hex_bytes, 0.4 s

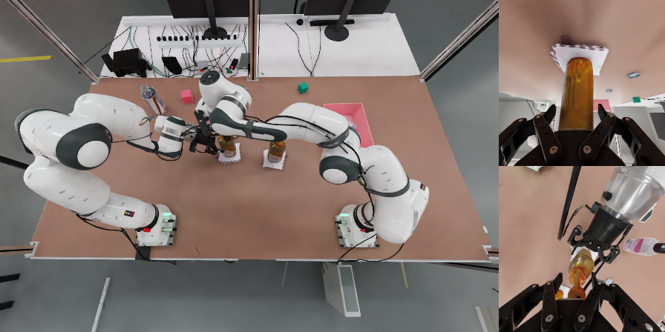R -134 804 472, -1 100 -1, -44 1 90, 65. L -148 922 481, 83 56 -4, 4 0 100, 89. Camera 1051, -1 93 36, 100 1 0

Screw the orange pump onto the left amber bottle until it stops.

80580081080080080043B803804810800800800000
